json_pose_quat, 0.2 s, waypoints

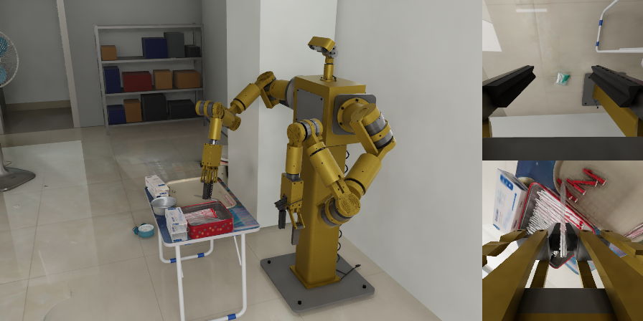R 506 -1 96, 22 23 -95, -76 -57 -32, 8. L 355 476 123, 2 -2 -100, -2 -100 2, 91. Camera 941 1613 866, -32 -88 -34, -94 34 0
{"right": {"position": [0.506, -0.001, 0.096], "rotation": [0.155, -0.884, 0.438, -0.048], "gripper": 0.008}, "left": {"position": [0.355, 0.476, 0.123], "rotation": [0.012, 1.000, -0.012, 0.011], "gripper": 0.091}}

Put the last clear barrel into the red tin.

{"right": {"position": [0.504, 0.041, 0.076], "rotation": [0.170, -0.907, 0.381, -0.062], "gripper": 0.003}}
